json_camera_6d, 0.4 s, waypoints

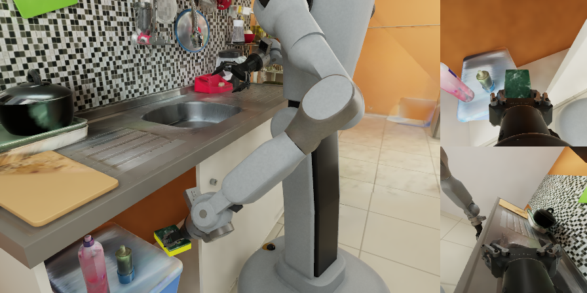R 6 -225 1018, -69 54 -48, -71 -65 29, 101. L -143 295 890, -44 48 76, 81 -15 57, 67. Camera 304, 0 -93 -37
{"right": {"position": [0.006, -0.225, 1.018], "rotation": [0.156, -0.536, -0.830, -0.707, -0.647, 0.285], "gripper": 0.101}, "left": {"position": [-0.143, 0.295, 0.890], "rotation": [-0.380, -0.867, 0.321, 0.811, -0.146, 0.566], "gripper": 0.067}}

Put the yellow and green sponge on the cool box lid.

{"right": {"position": [0.006, -0.225, 1.018], "rotation": [0.156, -0.536, -0.830, -0.706, -0.648, 0.286], "gripper": 0.102}, "left": {"position": [-0.203, 0.354, 0.954], "rotation": [-0.544, -0.823, 0.166, 0.629, -0.269, 0.730], "gripper": 0.025}}
